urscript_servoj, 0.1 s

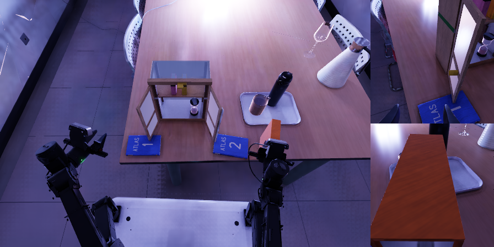R joints -14 29 15 1 0 0, 271 -375 165, 93 -25 -25, -26 -97 1, 36. L joints 36 41 56 -46 50 26, 240 307 293, 89 -30 -35, -32 -95 -1, 38. Camera -100 -38 962, 51 3 -86, 3 -100 -2
servoj([-0.2528, 0.4977, 0.2580, 0.0175, 0.0067, -0.0028]) # right
rq_move(150) # right
servoj([0.6334, 0.7083, 0.9776, -0.8035, 0.8764, 0.4533]) # left
rq_move(142) # left

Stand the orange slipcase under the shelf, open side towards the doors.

servoj([-0.1140, 0.3912, 0.2795, -0.1454, 0.1179, 0.0284]) # right
rq_move(255) # right
rq_move(140) # left
